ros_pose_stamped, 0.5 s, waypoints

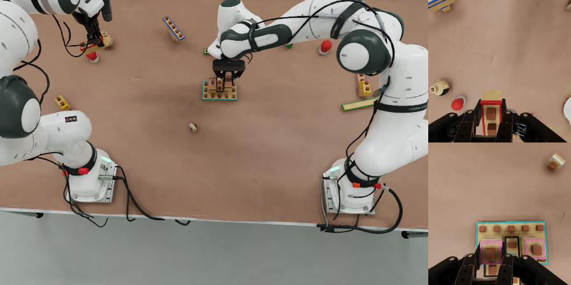R 379 -27 89, -27 -2 -96, -2 100 -1, 32. L 400 462 300, 0 0 -100, -97 -25 0, 32. Camera -307 -3 1138, 36 2 -93, 5 -100 -1
right_pose: {position: {x: 0.3787, y: -0.0270, z: 0.0890}, orientation: {x: 0.008, y: -0.991, z: 0.008, w: 0.134}}
right_gripper: {position: 0.0317}
left_pose: {position: {x: 0.4003, y: 0.4616, z: 0.3004}, orientation: {x: -0.790, y: 0.613, z: 0.000, w: 0.001}}
left_gripper: {position: 0.0318}

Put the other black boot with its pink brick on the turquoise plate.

right_pose: {position: {x: 0.3804, y: -0.0237, z: 0.0843}, orientation: {x: 0.010, y: -0.991, z: 0.004, w: 0.134}}
right_gripper: {position: 0.0000}
left_pose: {position: {x: 0.4003, y: 0.4616, z: 0.3005}, orientation: {x: -0.790, y: 0.613, z: 0.000, w: 0.001}}
left_gripper: {position: 0.0004}
